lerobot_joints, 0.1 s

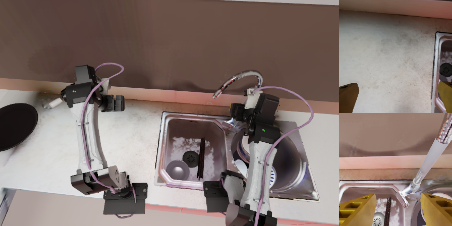R joints -18 51 62 -48 -13 -6, 266 -279 506, 82 -4 -58, -7 -100 -4, 53. L joints 13 78 99 -84 7 10, 276 272 521, 47 -2 -88, 1 -100 2, 94. Camera -169 27 1145, 54 -1 -84, -2 -100 -1
{"right_j1.pos": -18.2, "right_j2.pos": 50.6, "right_j3.pos": 62.4, "right_j4.pos": -48.4, "right_j5.pos": -13.0, "right_j6.pos": -6.2, "right_grip.pos": 57, "left_j1.pos": 12.8, "left_j2.pos": 77.9, "left_j3.pos": 98.7, "left_j4.pos": -83.9, "left_j5.pos": 6.6, "left_j6.pos": 10.3, "left_grip.pos": 100}

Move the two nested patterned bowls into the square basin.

{"right_j1.pos": -19.8, "right_j2.pos": 48.6, "right_j3.pos": 56.7, "right_j4.pos": -45.6, "right_j5.pos": -9.6, "right_j6.pos": 5.0, "right_grip.pos": 52, "left_j1.pos": 12.8, "left_j2.pos": 77.9, "left_j3.pos": 98.7, "left_j4.pos": -83.9, "left_j5.pos": 6.6, "left_j6.pos": 10.3, "left_grip.pos": 100}
